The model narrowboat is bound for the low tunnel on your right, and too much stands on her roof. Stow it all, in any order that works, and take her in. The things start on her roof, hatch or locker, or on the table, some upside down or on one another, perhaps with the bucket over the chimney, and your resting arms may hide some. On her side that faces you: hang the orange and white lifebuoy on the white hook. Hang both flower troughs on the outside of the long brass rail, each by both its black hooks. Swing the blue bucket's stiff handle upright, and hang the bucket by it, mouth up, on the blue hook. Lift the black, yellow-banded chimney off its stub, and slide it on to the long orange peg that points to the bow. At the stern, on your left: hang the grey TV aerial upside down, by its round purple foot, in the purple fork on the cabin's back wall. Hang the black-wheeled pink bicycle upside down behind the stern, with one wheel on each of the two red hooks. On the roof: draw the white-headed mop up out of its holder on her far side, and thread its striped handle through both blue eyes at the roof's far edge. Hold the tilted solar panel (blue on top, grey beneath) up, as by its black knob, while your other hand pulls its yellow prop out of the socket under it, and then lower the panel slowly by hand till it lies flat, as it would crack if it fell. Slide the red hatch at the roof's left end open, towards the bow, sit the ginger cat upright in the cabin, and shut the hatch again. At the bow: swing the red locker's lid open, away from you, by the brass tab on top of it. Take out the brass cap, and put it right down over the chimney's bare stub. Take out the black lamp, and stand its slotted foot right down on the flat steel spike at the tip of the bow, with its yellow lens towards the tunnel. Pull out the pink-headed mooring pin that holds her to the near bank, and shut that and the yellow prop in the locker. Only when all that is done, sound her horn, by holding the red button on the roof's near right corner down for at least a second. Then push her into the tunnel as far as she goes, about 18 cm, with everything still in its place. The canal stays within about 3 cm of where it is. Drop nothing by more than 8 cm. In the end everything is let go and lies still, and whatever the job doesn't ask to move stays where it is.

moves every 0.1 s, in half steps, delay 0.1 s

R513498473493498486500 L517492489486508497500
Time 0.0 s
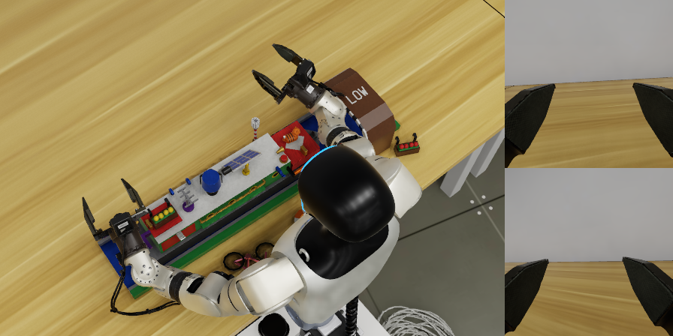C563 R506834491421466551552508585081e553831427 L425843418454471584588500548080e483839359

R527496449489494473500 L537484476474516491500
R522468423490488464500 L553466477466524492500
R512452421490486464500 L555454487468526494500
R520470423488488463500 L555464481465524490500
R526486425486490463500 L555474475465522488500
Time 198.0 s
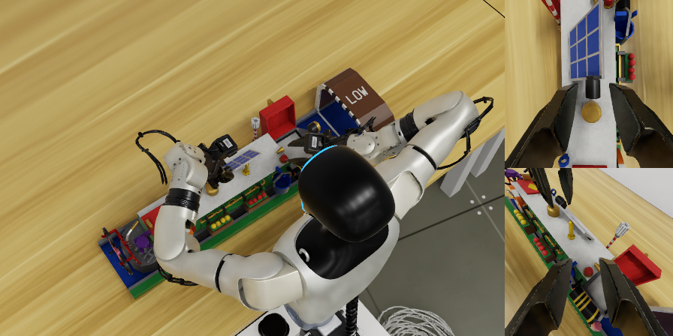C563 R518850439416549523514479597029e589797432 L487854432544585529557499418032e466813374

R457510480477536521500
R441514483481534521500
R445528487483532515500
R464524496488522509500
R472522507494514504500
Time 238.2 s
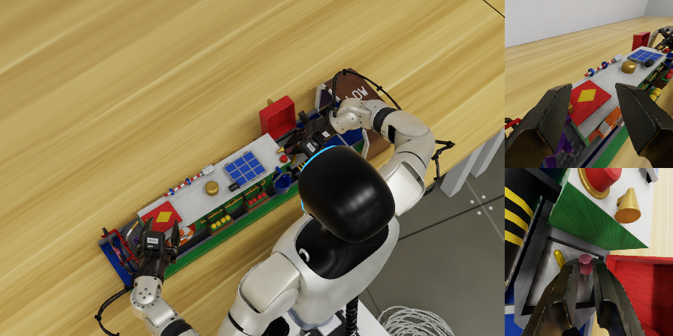C563 R519876458430571491436443551013e577821433 L456853406512519597599500487045e480831327

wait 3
R500500500500502500514
R500500500500502500509
R500500500500500500505
hold
hold
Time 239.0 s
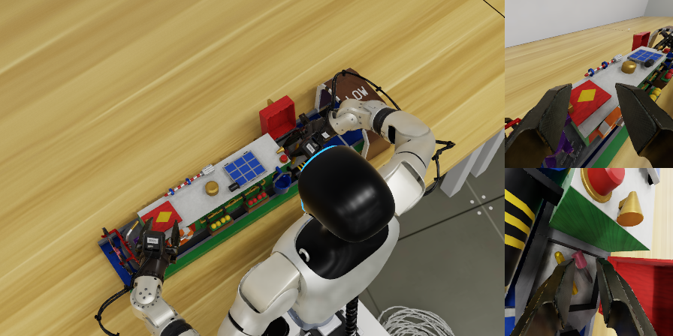C563 R519876457430571491435443551022e577821433 L456853406512519597599500487045e480831327

hold
R516482501498502500500
R532464502498504500500
R526454505494516500500
R510454503490526503500
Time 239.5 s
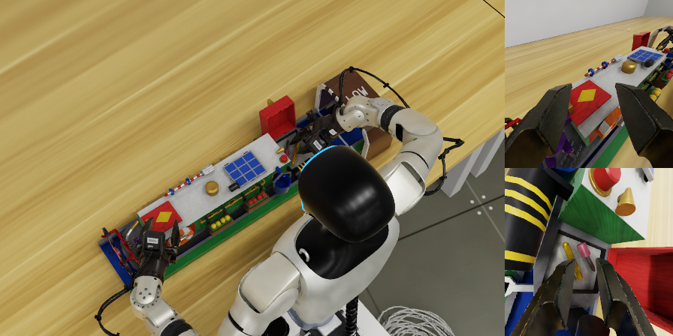C563 R525872458431572493436445554022e582818432 L456853406512519597599500487045e480831327

R498460504486536503500
R494462504484540501500
R490464507482544501500
R492464506482544501500
R494466506482544501500
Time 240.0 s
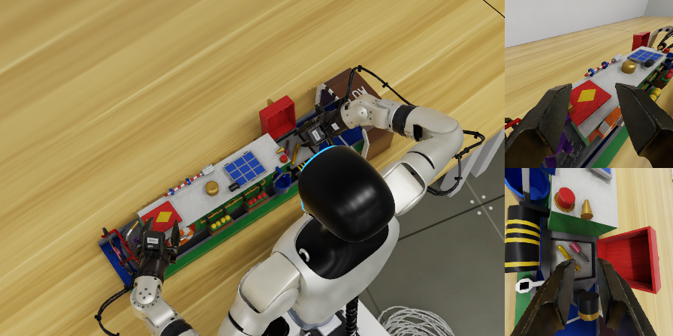C563 R525865458431573503452452573022e589812430 L456853406512519597599500487045e480831327

R496468508482544499500
R496470508482546499500
R496470508484546499500
R495470510484544499500
R495470512484544499500
